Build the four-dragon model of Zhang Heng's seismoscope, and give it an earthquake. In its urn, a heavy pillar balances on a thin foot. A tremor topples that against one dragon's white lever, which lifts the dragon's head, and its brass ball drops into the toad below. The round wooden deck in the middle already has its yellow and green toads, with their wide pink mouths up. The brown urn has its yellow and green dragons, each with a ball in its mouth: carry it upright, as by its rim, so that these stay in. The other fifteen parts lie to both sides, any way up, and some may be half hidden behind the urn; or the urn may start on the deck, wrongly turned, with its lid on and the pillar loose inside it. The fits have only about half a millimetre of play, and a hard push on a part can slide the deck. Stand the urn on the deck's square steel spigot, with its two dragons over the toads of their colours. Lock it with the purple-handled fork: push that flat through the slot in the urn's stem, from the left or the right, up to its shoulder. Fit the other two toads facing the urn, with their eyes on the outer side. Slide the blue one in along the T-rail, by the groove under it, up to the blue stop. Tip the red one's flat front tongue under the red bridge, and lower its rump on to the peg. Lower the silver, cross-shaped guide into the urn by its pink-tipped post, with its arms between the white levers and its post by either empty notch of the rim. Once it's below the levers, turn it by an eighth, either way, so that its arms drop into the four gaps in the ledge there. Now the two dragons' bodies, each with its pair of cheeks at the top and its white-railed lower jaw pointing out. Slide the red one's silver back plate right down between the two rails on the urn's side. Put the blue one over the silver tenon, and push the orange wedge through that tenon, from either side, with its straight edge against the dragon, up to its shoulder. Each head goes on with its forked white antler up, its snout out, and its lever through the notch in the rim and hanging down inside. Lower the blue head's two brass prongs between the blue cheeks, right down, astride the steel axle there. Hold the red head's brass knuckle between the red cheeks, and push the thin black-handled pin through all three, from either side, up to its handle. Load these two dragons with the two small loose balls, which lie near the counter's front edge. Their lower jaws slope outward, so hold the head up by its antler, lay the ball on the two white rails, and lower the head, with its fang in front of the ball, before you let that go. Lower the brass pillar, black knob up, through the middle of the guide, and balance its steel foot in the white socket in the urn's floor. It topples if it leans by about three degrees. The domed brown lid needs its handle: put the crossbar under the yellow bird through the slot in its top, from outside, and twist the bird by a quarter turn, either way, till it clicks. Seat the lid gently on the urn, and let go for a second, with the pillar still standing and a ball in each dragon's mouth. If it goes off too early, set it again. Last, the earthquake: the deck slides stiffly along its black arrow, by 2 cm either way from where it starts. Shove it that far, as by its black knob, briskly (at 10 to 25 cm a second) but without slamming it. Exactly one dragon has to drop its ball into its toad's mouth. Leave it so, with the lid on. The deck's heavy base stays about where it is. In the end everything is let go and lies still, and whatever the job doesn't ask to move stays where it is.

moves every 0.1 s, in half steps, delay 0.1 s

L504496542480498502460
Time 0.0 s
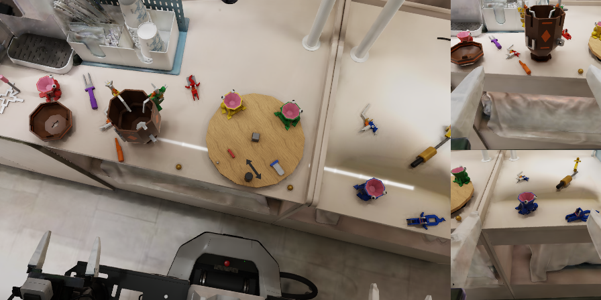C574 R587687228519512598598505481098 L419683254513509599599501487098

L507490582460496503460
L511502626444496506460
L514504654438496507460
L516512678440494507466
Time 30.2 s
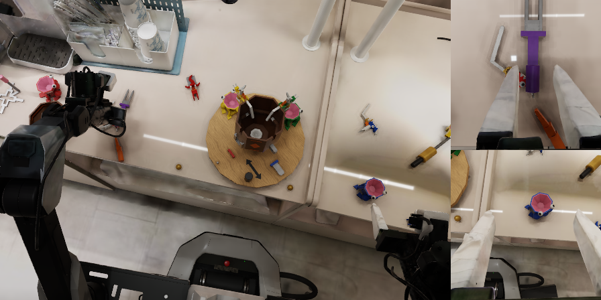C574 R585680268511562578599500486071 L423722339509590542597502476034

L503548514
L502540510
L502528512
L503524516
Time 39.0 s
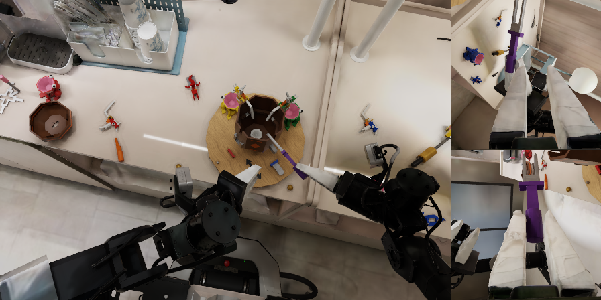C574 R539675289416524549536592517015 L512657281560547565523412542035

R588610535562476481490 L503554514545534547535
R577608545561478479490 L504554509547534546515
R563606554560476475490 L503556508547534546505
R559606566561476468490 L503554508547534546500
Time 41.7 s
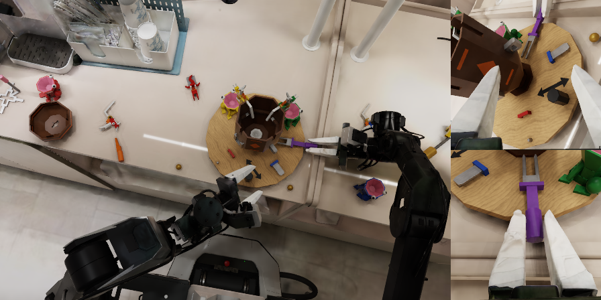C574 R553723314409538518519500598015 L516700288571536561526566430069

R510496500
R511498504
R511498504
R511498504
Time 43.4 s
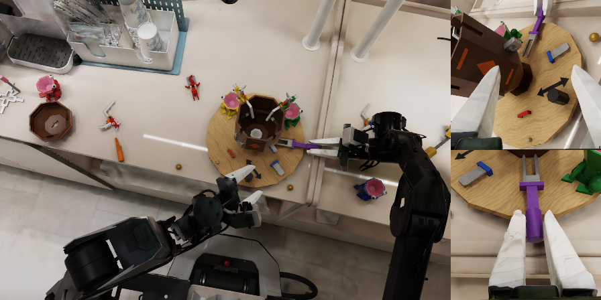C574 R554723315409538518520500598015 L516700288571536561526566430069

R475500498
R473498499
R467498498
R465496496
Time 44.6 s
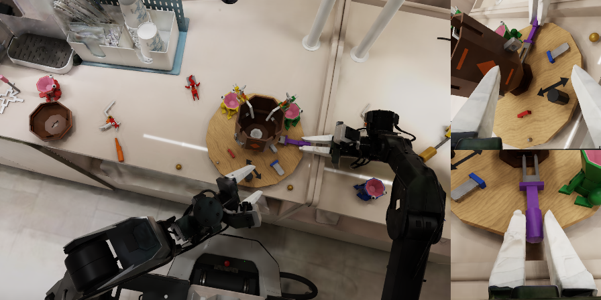C574 R549723317409537520522500598015 L516700288571536561526566430069

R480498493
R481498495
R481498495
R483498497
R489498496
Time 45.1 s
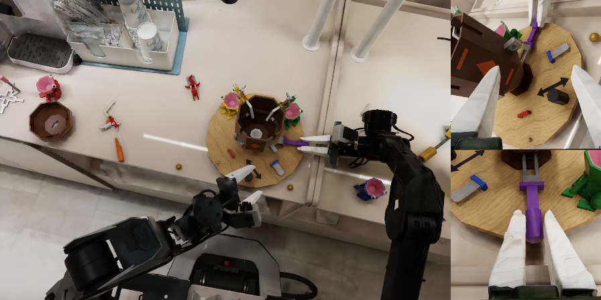C574 R547723316409538519521500598015 L516700288571536561526566430069

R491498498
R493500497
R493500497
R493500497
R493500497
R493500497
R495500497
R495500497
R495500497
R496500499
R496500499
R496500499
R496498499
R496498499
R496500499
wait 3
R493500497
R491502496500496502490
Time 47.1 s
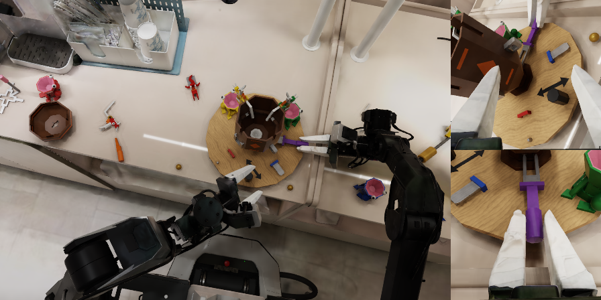C574 R547723317410538519521500598015 L516700288571536561526566430069

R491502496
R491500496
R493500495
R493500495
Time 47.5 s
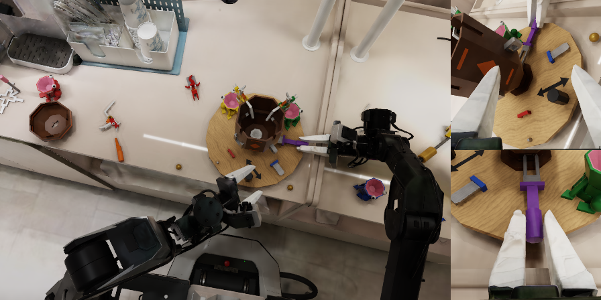C574 R547723317410539519520499598015 L516700288571536561526566430069

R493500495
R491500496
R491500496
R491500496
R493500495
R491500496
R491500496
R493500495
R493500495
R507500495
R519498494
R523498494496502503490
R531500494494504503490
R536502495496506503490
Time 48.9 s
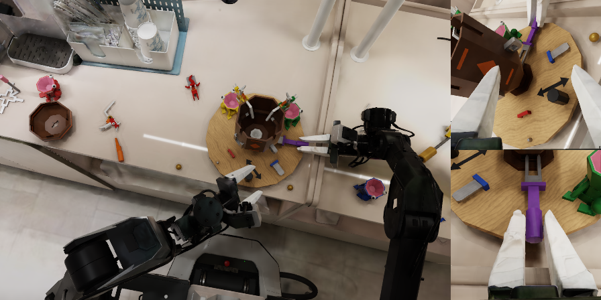C574 R548722316409539517518498598015 L516700288571536561526566430069

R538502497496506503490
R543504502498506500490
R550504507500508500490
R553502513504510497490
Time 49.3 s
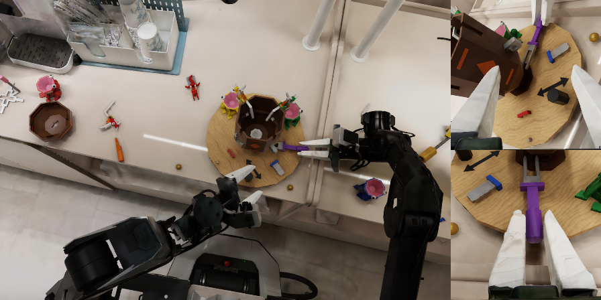C574 R547723313408537513515502599015 L516700288571536561526566430069

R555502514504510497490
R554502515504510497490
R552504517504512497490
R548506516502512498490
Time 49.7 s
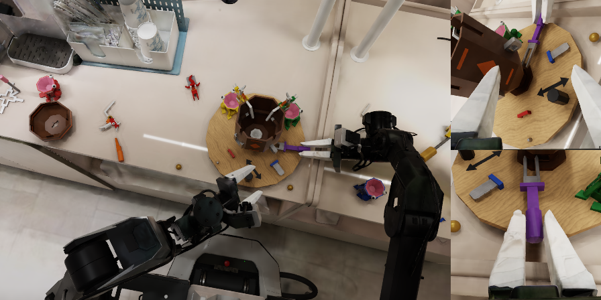C574 R548722313408536513514501599015 L516700288571536561526566430069

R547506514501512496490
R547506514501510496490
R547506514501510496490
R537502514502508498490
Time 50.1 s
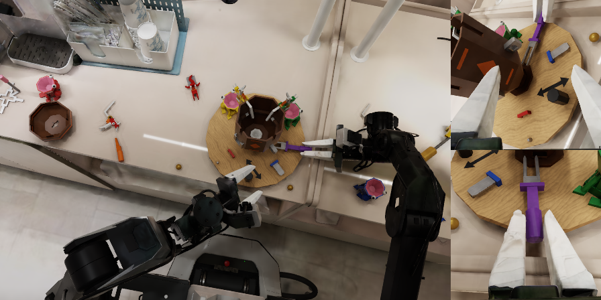C574 R551722313408537516517501598015 L516700288571536561526566430069

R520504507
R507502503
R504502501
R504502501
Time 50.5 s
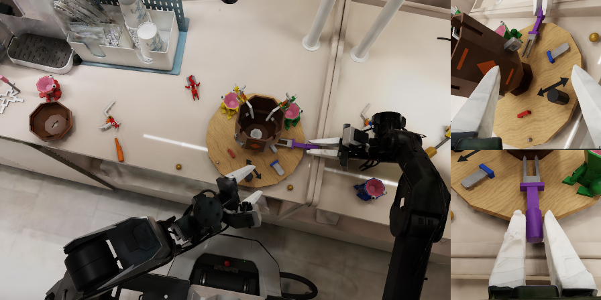C574 R553723314409537517519501598015 L516700288571536561526566430069

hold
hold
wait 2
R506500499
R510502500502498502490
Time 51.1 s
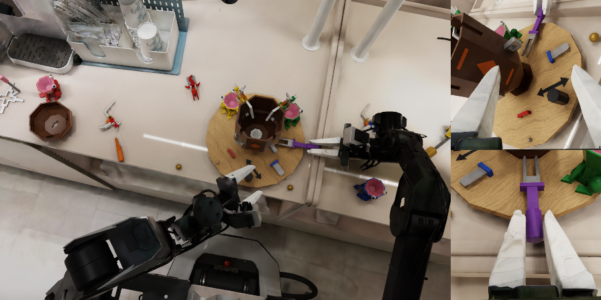C574 R554723314409537517519500598015 L516700288571536561526566430069

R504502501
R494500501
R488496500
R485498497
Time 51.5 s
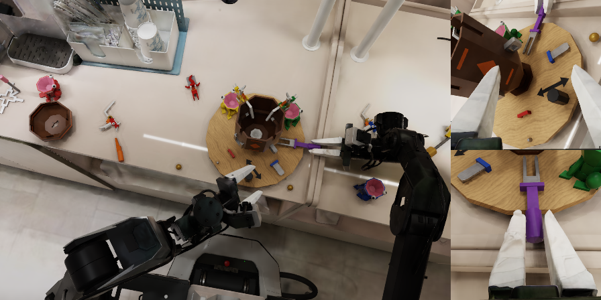C574 R555723315409537518519499598015 L516700288571536561526566430069

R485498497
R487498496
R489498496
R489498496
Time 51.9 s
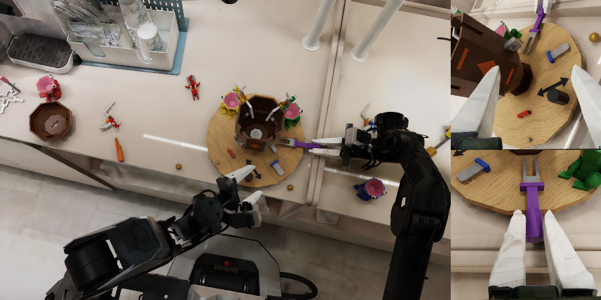C574 R555723315409537518520499598015 L516700288571536561526566430069

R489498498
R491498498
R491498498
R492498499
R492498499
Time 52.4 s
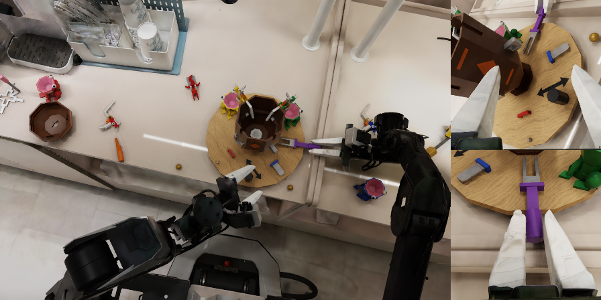C574 R555723315409537518520500598015 L516700288571536561526566430069

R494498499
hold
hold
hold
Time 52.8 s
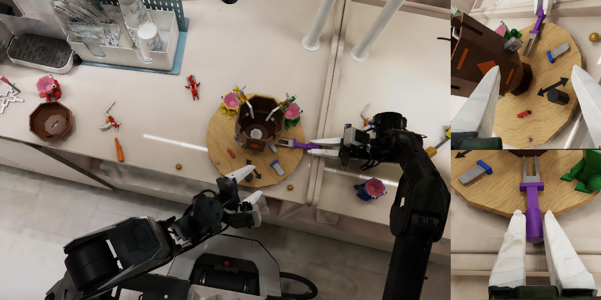C574 R554723314409537518519500598015 L516700288571536561526566430069

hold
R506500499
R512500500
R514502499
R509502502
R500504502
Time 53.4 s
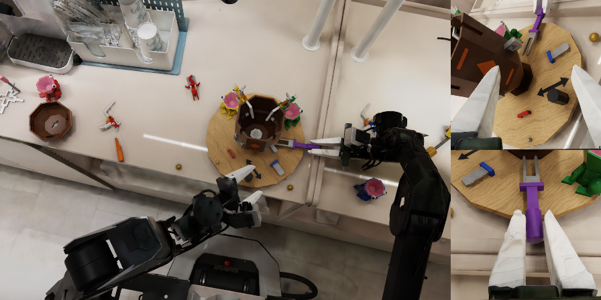C574 R554722314409537517518499598015 L516700288571536561526566430069

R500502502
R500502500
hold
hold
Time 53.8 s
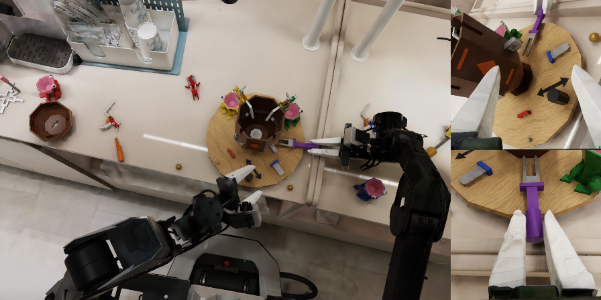C574 R554723315409537518519499598015 L516700288571536561526566430069

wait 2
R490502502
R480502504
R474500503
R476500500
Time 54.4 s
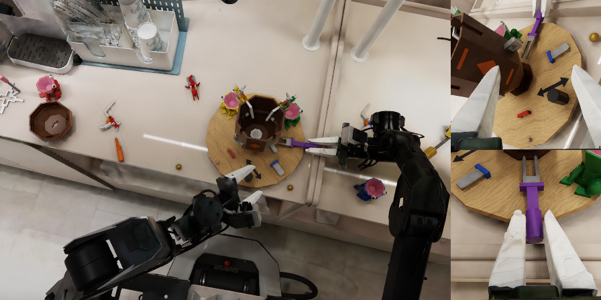C574 R551723315409537518519500598015 L516700288571536561526566430069

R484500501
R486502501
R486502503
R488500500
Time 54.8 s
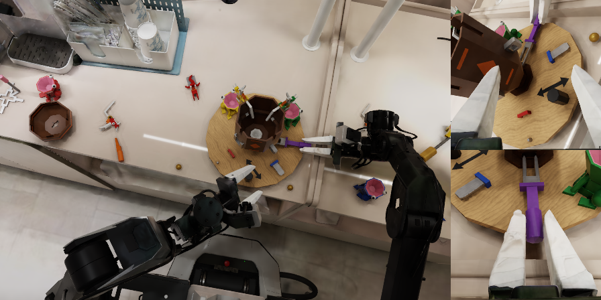C574 R548723316408536518519500598015 L516700288571536561526566430069

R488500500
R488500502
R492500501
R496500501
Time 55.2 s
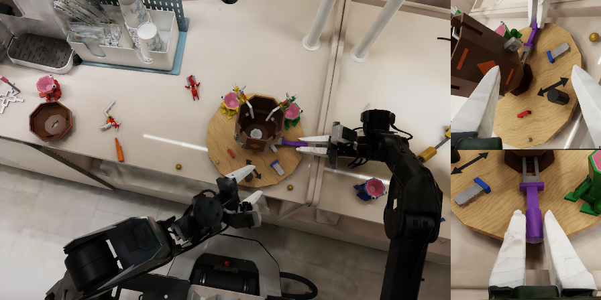C574 R546723316409536518519500598015 L516700288571536561526566430069

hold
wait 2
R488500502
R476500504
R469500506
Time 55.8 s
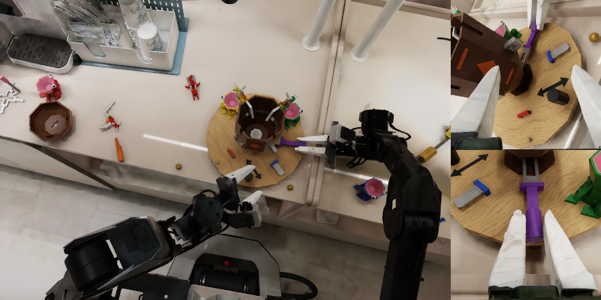C574 R544723316409536518519501598015 L516700288571536561526566430069

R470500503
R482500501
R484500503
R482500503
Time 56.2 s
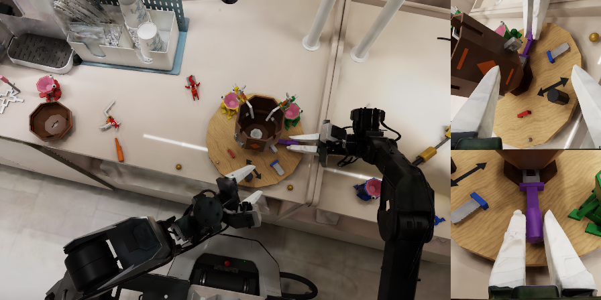C574 R540723317409537518519500598015 L516700288571536561526566430069

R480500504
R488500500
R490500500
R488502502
